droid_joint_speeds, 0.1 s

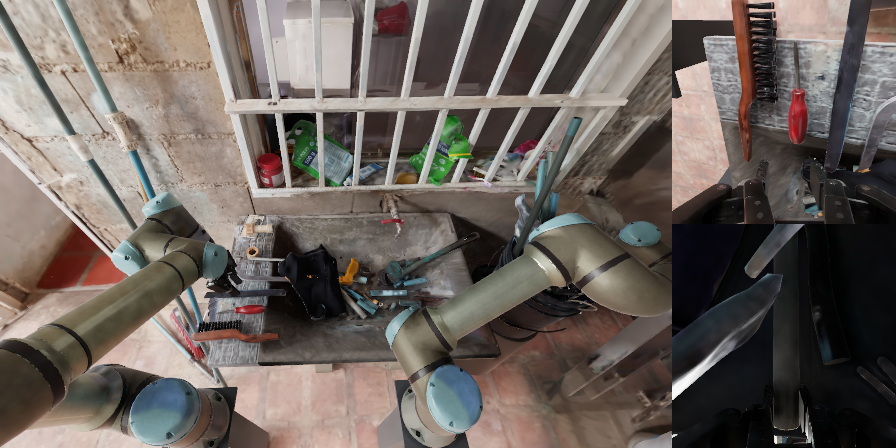R joints 20 -31 53 -46 -83 -180, 338 -734 340, -20 90 -40, -97 -24 -6, 23. L joints 75 -101 131 -113 -117 75, 317 228 434, -22 -40 -89, 97 0 -24, 39. Camera -116 -37 1223, 64 -3 -77, -4 -100 1

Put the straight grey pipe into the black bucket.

[0.00, 0.00, 0.00, 0.00, 0.00, 0.00, 0.95, 0.00, 0.00, 0.00, 0.00, 0.00, 0.00, 0.55]
